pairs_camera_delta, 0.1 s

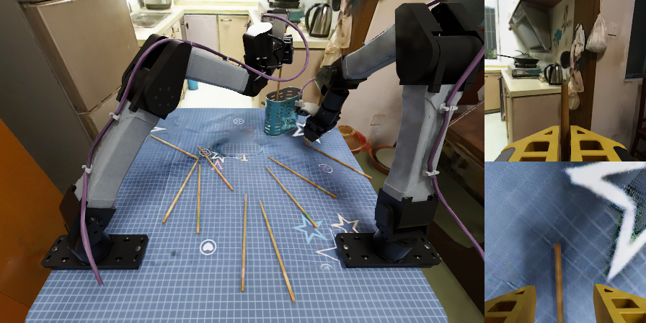R 246 -84 763, -13 60 79, 74 -47 48, 36. L 127 -377 671, 41 -77 49, 90 26 -35, 3. Camera 478, 0 -76 -66

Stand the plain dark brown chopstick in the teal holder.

R: position x=-2 y=+19 z=+14 rotation rx=-3.3 ry=+0.3 rz=-0.4 grip=-1 | L: position x=+0 y=+23 z=+13 rotation rx=+1.1 ry=+1.0 rz=-1.9 grip=-3
